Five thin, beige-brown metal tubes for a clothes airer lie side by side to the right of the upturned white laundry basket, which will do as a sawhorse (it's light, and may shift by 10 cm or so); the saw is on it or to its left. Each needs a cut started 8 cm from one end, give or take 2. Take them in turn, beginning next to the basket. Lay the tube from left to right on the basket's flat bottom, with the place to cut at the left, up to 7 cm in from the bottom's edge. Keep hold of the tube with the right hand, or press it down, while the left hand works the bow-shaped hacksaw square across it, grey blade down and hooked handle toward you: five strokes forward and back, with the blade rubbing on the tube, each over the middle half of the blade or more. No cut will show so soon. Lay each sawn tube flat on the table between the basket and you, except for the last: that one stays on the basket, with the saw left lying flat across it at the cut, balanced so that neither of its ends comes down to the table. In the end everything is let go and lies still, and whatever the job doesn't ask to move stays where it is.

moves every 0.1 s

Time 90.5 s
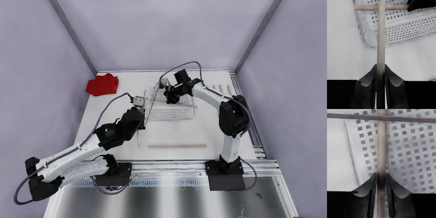C559 R502686375431571515521500598014 L470663334524551583596497474010

L469521455495510506491
L468520456495510507491
L472521465495508507491
L490521490495502507491
L507520513496497507491
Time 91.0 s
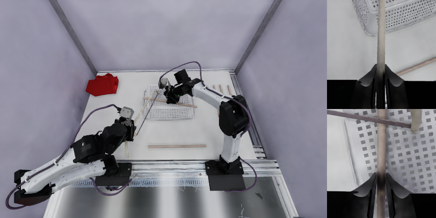C559 R502686375431571515521500598014 L462661322532550581594497465010

L522518529497494506491
L525515536497493505491
L524508538498493502491
L522503539499494500491
L521501541500494500491
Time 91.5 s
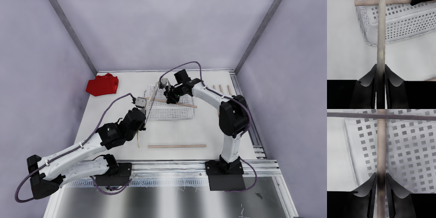C559 R502686375431571515521500598014 L472665337520554582597502476010

L520502542499494500491
L519500542500495499491
L517500544500495499491
L514499544500495499491
L513499545500495499491
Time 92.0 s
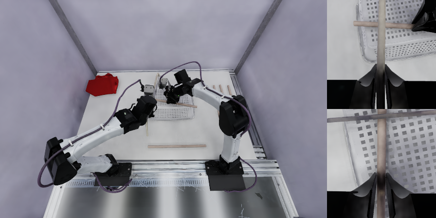C559 R502686375431571515521500598014 L479665353511555583599502486010

L511499546500495499491
L509500546500495499491
L506500536500497500491
L500504506499501500491
L494508478498506500491
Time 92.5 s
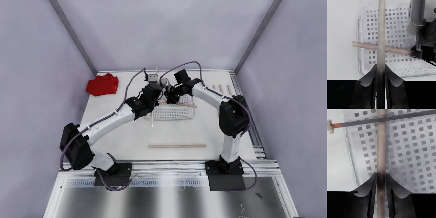C559 R502686375431571515521500598014 L483664367505554584600501494010

L491511460497509501491
L486513449497510501491
L485515446496511502491
L484517447496511502491
L480519449496511503491
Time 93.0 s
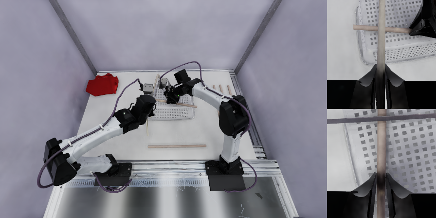C559 R502686375431571515521500598014 L478663351514552584599499484010

L478520449496511504491
L476521449495510504491
L474520451495510505491
L472521452495510505491
L470521454495510506491
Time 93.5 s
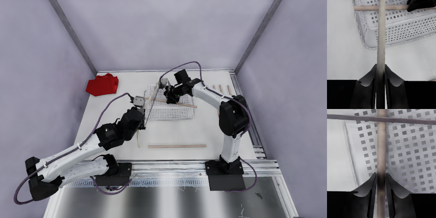C559 R502686375431571515521500598014 L470663334524551583596498473010

L470521457495509506491
L471520460495509506491
L479521472495506507491
L486522484494504507491
L495520496502501504491
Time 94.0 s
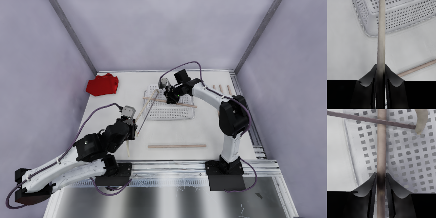C559 R502686375431571515521500598014 L463661323532550581594497465010

L501517504510499501491
L502510504518499498491
L501500504522499496491
L501471506523498494491
L500446509522497493491
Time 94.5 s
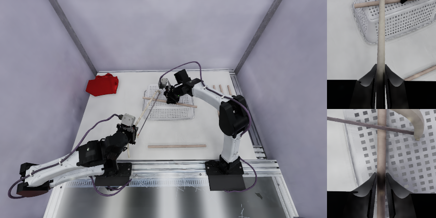C559 R502686375431571515521500598014 L464662322535534587593501462010

L499451510517495494491
L499463509511495495491
L499477507508496496491
L500489505505497498491
L501493504503499499491
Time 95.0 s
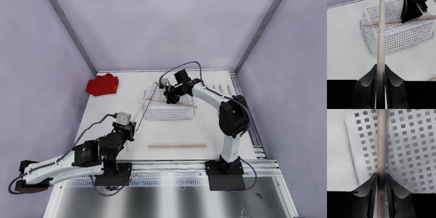C559 R502686375431571515521500598014 L463653324533524591594501466010

L502493503503499498491
L503494503
L503496502
L501499501
L501501500
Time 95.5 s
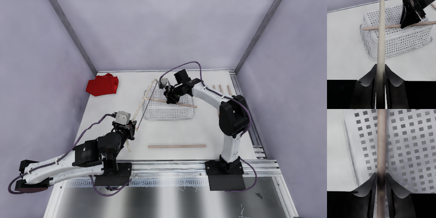C559 R502686375431571515521500598014 L463651325533520592594500467010

L500503500
L500503500
L500504499
L501504499
L501504499
L500503499
L500503499
L500504499
R500477499 L500489505500499501491
R501455497500499500490 L501474510501497501491
R504443482501497500490 L502460515502496500491
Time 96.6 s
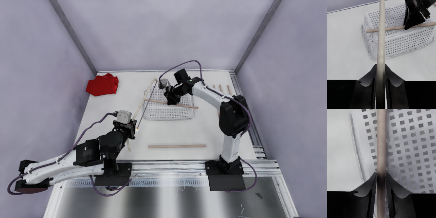C559 R504685370434575509521507598014 L464649326530522593595502468010

R505433474505495503490 L501446517504495498491
R505440471510494506490 L499455511504497496491
R505445471514494509490 L498470505503499496491
R504456472515494510490 L499484501502501497491
R501467475515494510490 L499489501
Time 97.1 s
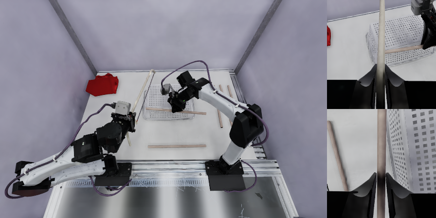C559 R510677351438578500517513598014 L464640329527519595596502473010

R498472478515494511490 L499489501
R496473480516494512490 L499489501
R495472482517494513490 L499489500
R492471484518494514490 L500489500
R491472485518494514490 L500492499
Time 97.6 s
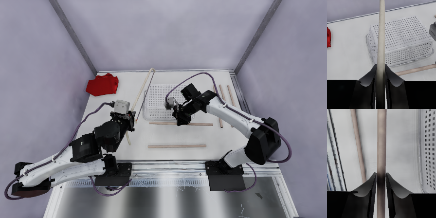C559 R516679331439579494510515598014 L464638330527518594596501472010

R490480487517495514490 L500496500
R490487489517495514490
R489492492516496514490
R486499502516497515490
R481501512516498515490
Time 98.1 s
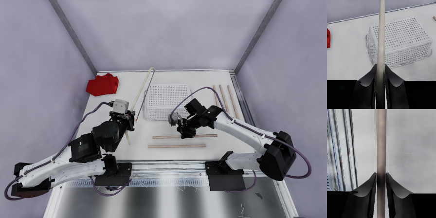C559 R521687316440579489503516599014 L464637330528518594596500472010

R478501520517498515490
R475497524517498516490
R473489527517498516490
R473486530517499516490
R472484531517499516490
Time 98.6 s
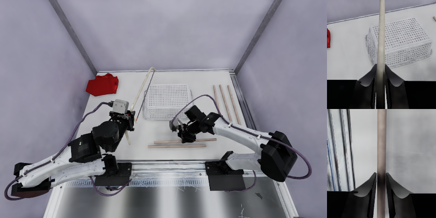C559 R522695313440579489501515599014 L464637330528517594596500472010

R473485530516499516490
R474486528515499515490
R474485529515499514490
R474486529515499514490
R474486528514499514490
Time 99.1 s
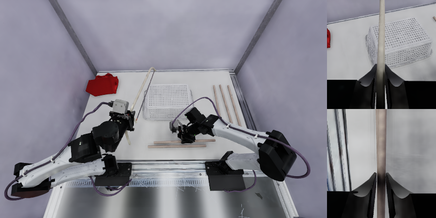C559 R522699314439578490501514599014 L464637330528517594596500472010

R475484528514499514490
R475481528514499514490
R474478528514499514490
R475477528514499514490
R475477528514499513490
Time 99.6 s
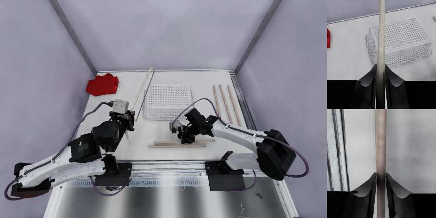C559 R522700314438578490501513599014 L464637330528517594596500472010

R476477527514499513490
R477478526513499513490
R478479524512499512490
R481481521511499510490
R483483516509499509490
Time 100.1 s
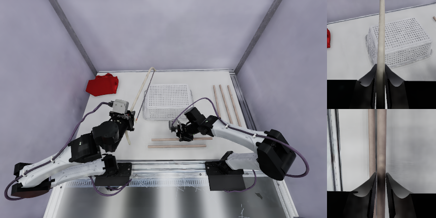C559 R518698318434575495500506600014 L464637330528517594596500472010

R487485513507499507490
R492490508504499505490
R496493504502500503490
R499497501
hold
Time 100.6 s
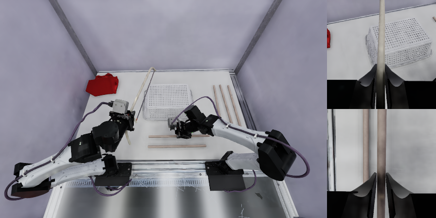C559 R515695320430571498498501600014 L464637330528517594596500472010

hold
R502502499
R502502499
R502502499
R502502499
R501502499
R501502499
R501502498
R501516498
R501531499
R501540498
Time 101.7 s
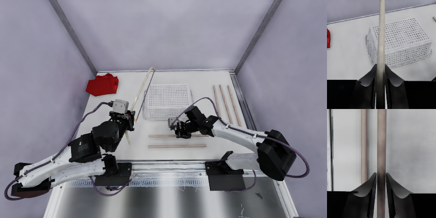C559 R515696321429570499499499600014 L464637330528517594596500472010

R502545497
R501536499
R499527502
R498522502
R500521501
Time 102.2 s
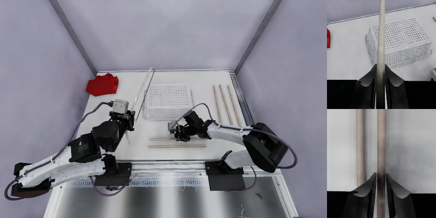C559 R515708321429571498498501600014 L464637330528517594596500472010

R501521499
R502520498
R503520497
R503519497
R504516496499500498522
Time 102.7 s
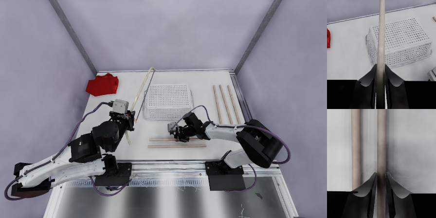C559 R514712321429570499498500600014 L464637330528517594596500472010

R504514496499500498522
R505512496499500498520
R506513494498500497500
R508514492497500496500
R509515491496500496500
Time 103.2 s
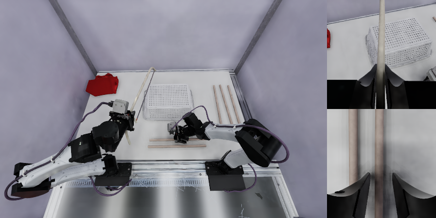C559 R514712322428569500498499600035 L464637330528517594596500472010

R508513492497500496500
R506495494498500497500
R507480494497500496500
R507466495497502496500
R504452499499504498500
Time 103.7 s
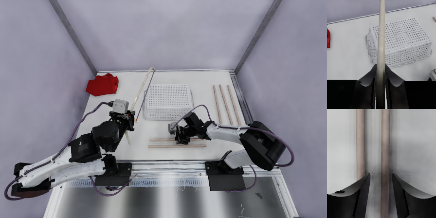C559 R515708320429571498498501600035 L464637330528517594596500472010

R504446504500510499500
R510449505499516498500
R522459510497521496500
R529464515497524496500
R537475521497525496500
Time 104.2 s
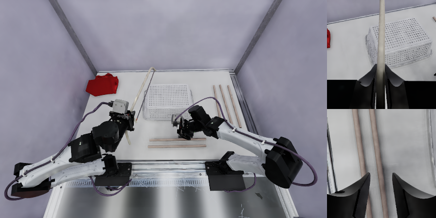C559 R519691323428569511516501599035 L464637330528517594596500472010

R542482526498525496500
R544489527499524497500
R543492527499523497500
R542492527500522498500
R542494526500522498500
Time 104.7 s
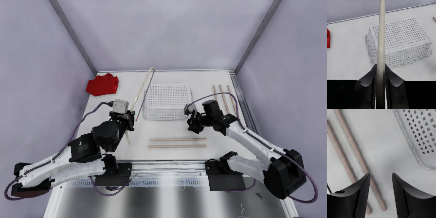C559 R535689334436571530544502590035 L464637330528517594596500472010

R542495526500522498500
R542495526501521498500
R541496526501521498500
R541496527501521498500
R540497529501522498500
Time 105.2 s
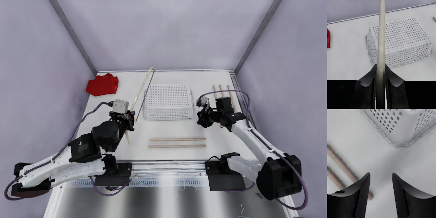C559 R549689342445571544565502576035 L464637330528517594596500472010

R540498532501522498500
R539497536502522499500
R539495540503522499500
R537493544505522498500
R536492547506522498500
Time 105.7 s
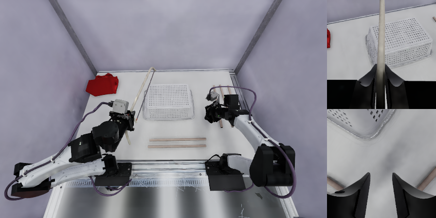C559 R564693351459574553582505557035 L464637330528517594596500472010

R536493547506523498495
R538494548506524498500
R539494549506524497500
R539494550507524497500
R539493550507525497500
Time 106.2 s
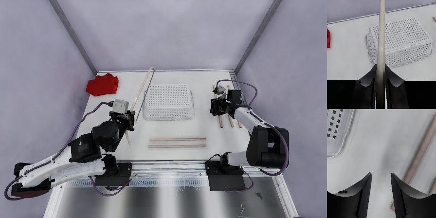C559 R576697364474575561594505534030 L464637330528517594596500472010

R538492548507524497500
R531489539507519497500
R528488535507517497500
R525488531506515497500
R524489530505515497500
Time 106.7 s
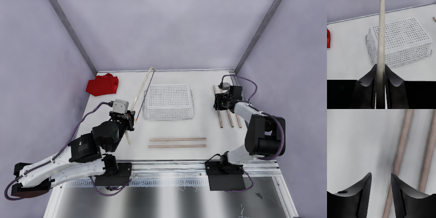C559 R585700375488575566599504514030 L464637330528517594596500472010

R523489527505513497500
R520489524505512497500
R516488519505509497500
R515487519505508497500
R515487518505508497500
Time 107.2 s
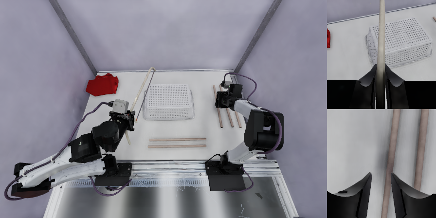C559 R588701378494575566600503506030 L464637330528517594596500472010

R516488519505508497500
R516488520505508497500
R516489519505508497500
R514488517505507497500
R512487515505506498500
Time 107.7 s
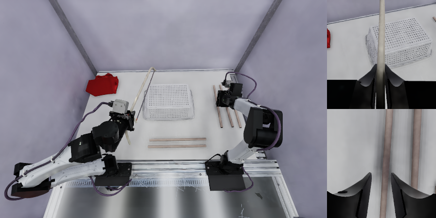C559 R591701380497575566600503501030 L464637330528517594596500472010

R511486514505505498500
R510486513505505497500
R509486513505504497500
R509487513504504497500
R507488511504503498500
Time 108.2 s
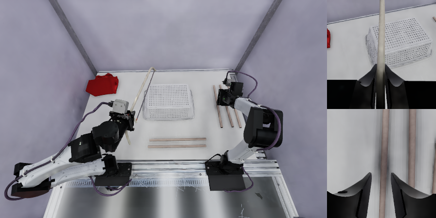C559 R592699383499573568600502499030 L464637330528517594596500472010

R505492507503502498500
R502498502
hold
hold
hold
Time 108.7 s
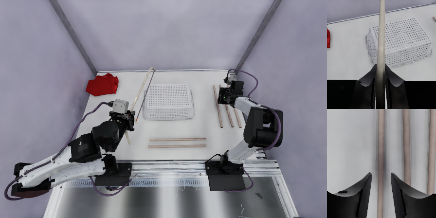C559 R593698384502571570600500497030 L464637330528517594596500472010

R499501499
hold
R499501498
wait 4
R499515500
R498530501499501500500
R498538500
R498541498
R500529499
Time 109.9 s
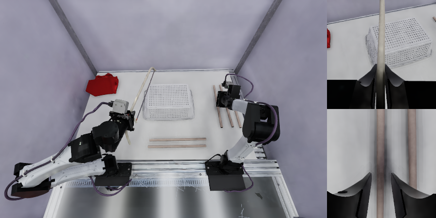C559 R593708384502573568600501496030 L464637330528517594596500472010

R500518502
R500513503
R499515500
R499517498
R498518497
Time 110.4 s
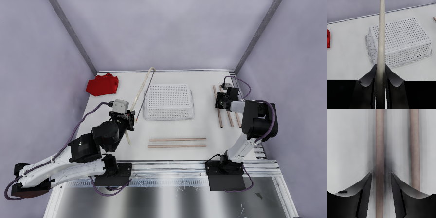C559 R593711385502571570600500496030 L464637330528517594596500472010

R498517497499501501494
R498516497499500501494
R499515494498500501471
R498515492497500501475
R497515490495500501486
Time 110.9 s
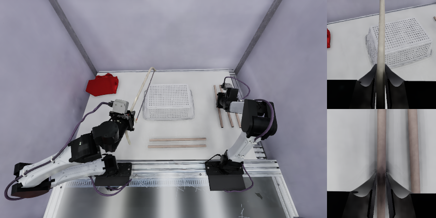C559 R594712387503569573600500495014 L464637330528517594596500472010

R496516490495500501487
R496515490495500501486
R497515490495500501486
R497493490495500501490
R497470490495500501490
R493449489495495501490
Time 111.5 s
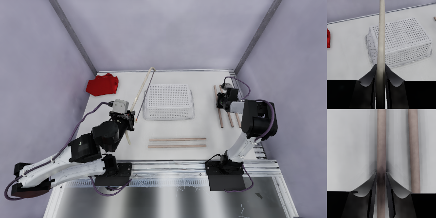C559 R594711385503571570600500495014 L464637330528517594596500472010

R490429492496490501490
R484415498500482500490
R486431502503483500490
R480434499502478500490
R472439493500475500490
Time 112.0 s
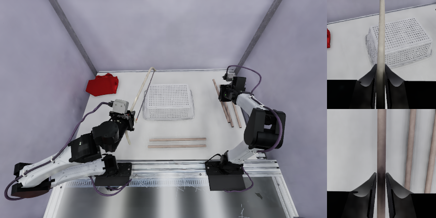C559 R590691385493573568600501509014 L464637330528517594596500472010

R463430493500471500490
R456433494503471500490
R448443492504472500490
R445457488503474501490
R445470488503476501490
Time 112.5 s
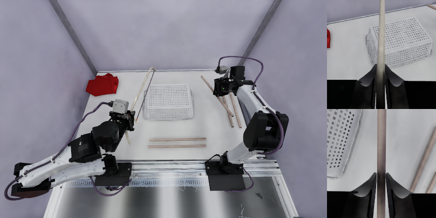C559 R575677384474575561593502537014 L464637330528517594596500472010

R447472490504477501490
R447473493506478501490
R446472495507478502490
R447472497507478502490
R447473498507478502490
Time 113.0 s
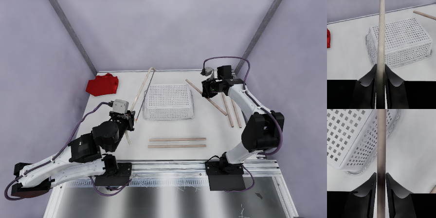C559 R557676380460575553582503557014 L464637330528517594596500472010

R447475498506478502490
R446480498505478502490
R446483496504478503490
R446483495504478503490
R446482495504478503490
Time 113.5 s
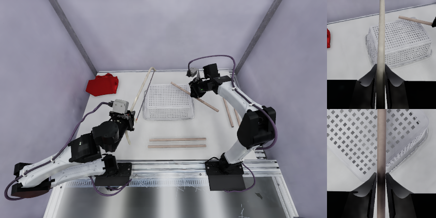C559 R538675379449575543567503574014 L464637330528517594596500472010

R446480495504478503490
R446480495504477503490
R446481494504477504490
R447482492503477504490
R446484491503478504490
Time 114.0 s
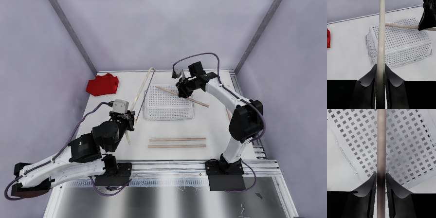C559 R520675379440574530548502588014 L464637330528517594596500472010

R446486490503477504490
R447487490503477504490
R457498491502481504490
R468505492502486504490
R478509493502490504490
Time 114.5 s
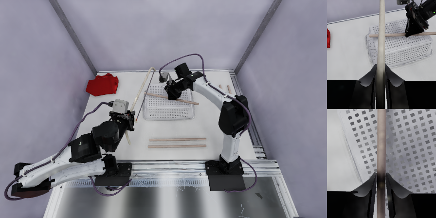C559 R505680377436575518531503595014 L464637330528517594596500472010

R481507496503491504490
R482505497503492505490
R484503497503493505490
R487502496503494505490
R490499496503494504490
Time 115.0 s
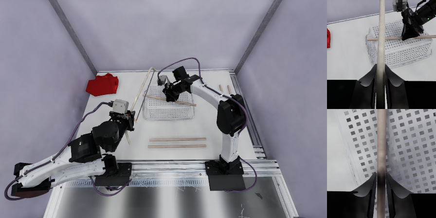C559 R502684377435574517528502596014 L464637330528517594596500472010

R493500494502495503490
R495501492501495502490
R497502490501495502490
R499503488500495501490
R500504487500496501490
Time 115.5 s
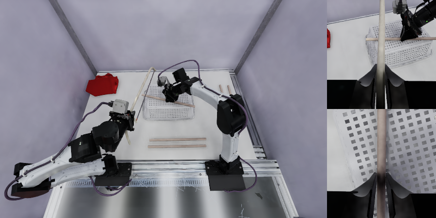C559 R501686378433572518527501596014 L464637330528517594596500472010

R501503487499496500490
R501502487499496500490
R501502487498496499490
R501502487497496499490
R501503487497496499490
